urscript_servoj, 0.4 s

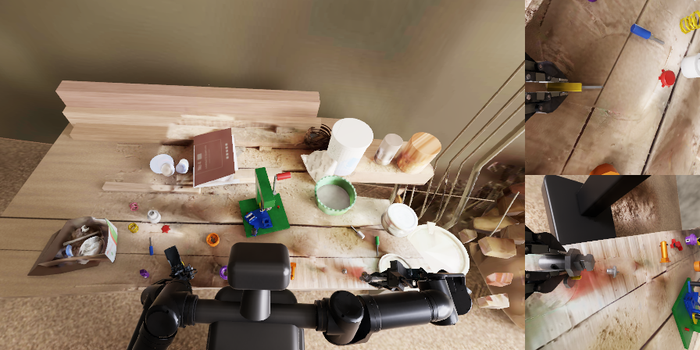R joints 108 -99 -30 -59 -57 -61 50, 204 -496 27, 8 71 -70, 98 -19 -7, 20. L joints 49 24 17 -142 77 46 60, 218 328 22, 44 23 -87, 48 -88 0, 12. Camera -110 -7 1276, 56 0 -83, 4 -100 2
servoj([1.8848, -1.7299, -0.5302, -1.0331, -0.9978, -1.0627, 0.8781]) # right
rq_move(207) # right
servoj([0.8577, 0.4110, 0.2954, -2.4800, 1.3484, 0.7990, 1.0509]) # left
rq_move(226) # left

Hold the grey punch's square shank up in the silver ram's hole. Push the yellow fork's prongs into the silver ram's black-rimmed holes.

servoj([1.8848, -1.7305, -0.5301, -1.0331, -1.0057, -1.0590, 0.8896]) # right
rq_move(242) # right
servoj([0.8528, 0.4125, 0.3020, -2.4834, 1.3556, 0.8036, 1.0569]) # left
rq_move(255) # left
